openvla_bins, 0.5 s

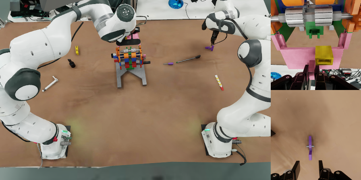R 600 -380 1313, 19 47 86, 49 -81 34, 42. L -43 -333 1014, -2 -7 100, -100 8 -2, 13. Camera 1172, 0 -39 -92

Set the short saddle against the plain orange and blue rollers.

128 128 128 128 128 128 127 128 129 128 127 128 127 0
